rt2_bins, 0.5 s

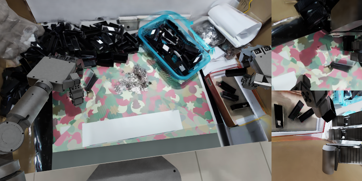R 515 -413 140, 19 -12 -97, -90 37 -22, 17, tips -59 -77 128, -64 -103 127, -35 -109 116, -6 -90 64. L 519 223 65, -37 -13 -92, 90 18 -39, 121, tips -61 50 146, -92 187 128, -70 213 122, -11 105 33. Camera 276 105 655, 34 -17 -92, -12 -98 13

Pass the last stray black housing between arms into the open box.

0 128 128 128 128 128 128 221 128 128 128 128 128 128 128 128 128 128 128 128 118 115 130 130 132 135 9 128 128 128 128 128 128 127 130 127 128 128 128
